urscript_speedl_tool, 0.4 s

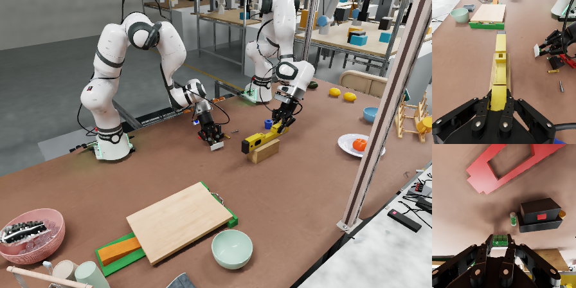R -18 832 1268, 33 79 -51, 84 -1 54, 38. L 297 739 1256, -44 82 -36, -62 1 78, 33. Camera 857, -1 55 84, 100 1 0

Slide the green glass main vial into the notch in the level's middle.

speedl(in_tool([-0.046, 0.000, -0.061, 0.00, 0.00, 0.00]), a=5) # right
rq_move(255) # right
speedl(in_tool([0.000, 0.000, 0.000, 0.00, 0.00, 0.00]), a=5) # left
rq_move(255) # left
